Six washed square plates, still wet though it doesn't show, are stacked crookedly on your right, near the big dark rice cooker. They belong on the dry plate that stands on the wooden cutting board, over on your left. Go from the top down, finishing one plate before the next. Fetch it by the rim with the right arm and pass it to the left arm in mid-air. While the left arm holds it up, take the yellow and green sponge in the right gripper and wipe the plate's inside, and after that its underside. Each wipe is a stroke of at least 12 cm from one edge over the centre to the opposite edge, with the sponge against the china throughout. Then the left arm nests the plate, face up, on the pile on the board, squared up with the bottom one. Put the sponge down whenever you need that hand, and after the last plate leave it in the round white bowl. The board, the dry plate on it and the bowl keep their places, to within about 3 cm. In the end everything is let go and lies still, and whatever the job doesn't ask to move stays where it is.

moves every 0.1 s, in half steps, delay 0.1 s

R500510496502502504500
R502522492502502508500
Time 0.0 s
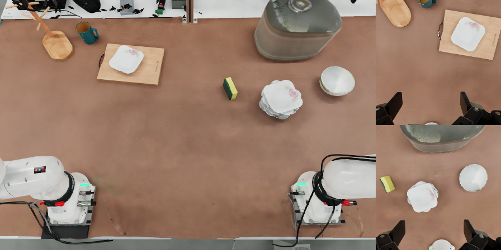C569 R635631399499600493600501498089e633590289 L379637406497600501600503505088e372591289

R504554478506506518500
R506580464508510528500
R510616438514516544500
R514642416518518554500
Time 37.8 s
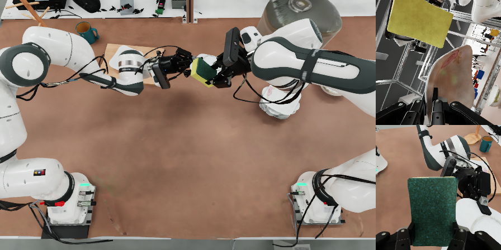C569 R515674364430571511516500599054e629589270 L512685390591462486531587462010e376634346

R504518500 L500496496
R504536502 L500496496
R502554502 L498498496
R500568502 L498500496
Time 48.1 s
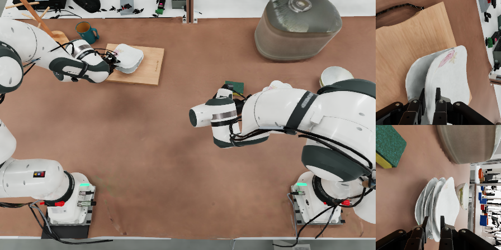C569 R577734368583539540538408511020e578612290 L405743430538567563540426554018e371609326

R522524500500514498500 L458424442
R512512498496512500500 L468408446
R504508494496510502500 L478400450
R500508492496510502500 L486414456
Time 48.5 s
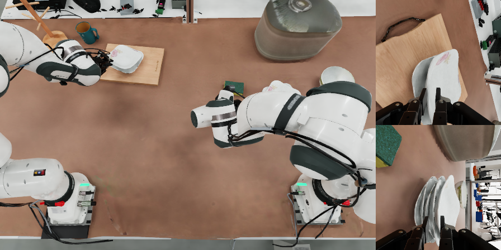C569 R580736369584537539537407508020e575616291 L400733426538567564540426554018e370603318

R498508492496510502500 L490434462
R498508492496510502500 L490466466
R498508492496510502500 L492490472494502500500
R500508494496508500500 L492504478494502500500
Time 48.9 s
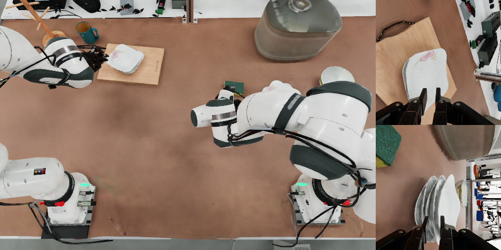C569 R580736369585538537538408508020e575616292 L399722423539565565539424552018e371597308

R500506498496504500500 L492510482494502500500
R502504500 L494510486494502500500
L494508486494502500500
L496506490
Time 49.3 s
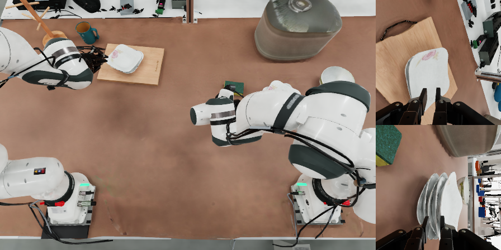C569 R580737369585539535539408508020e575616292 L399723422539566564539425553018e371597307

L498502492
L498500496
hold
hold
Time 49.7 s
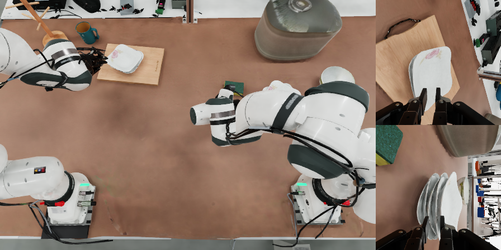C569 R580737369585539535538408508020e575617292 L398723421540567563539426554018e370597307

hold
hold
hold
hold
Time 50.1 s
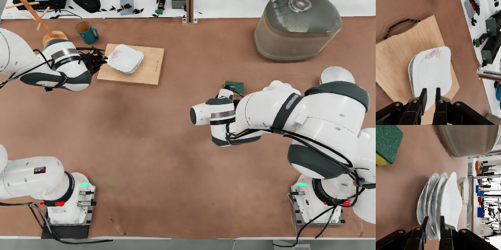C569 R580737369585539535538408509020e575617292 L398723421540567563539426554018e370597307

hold
hold
L494506504500504500482
L490512510502510500482
L474528524502520496482
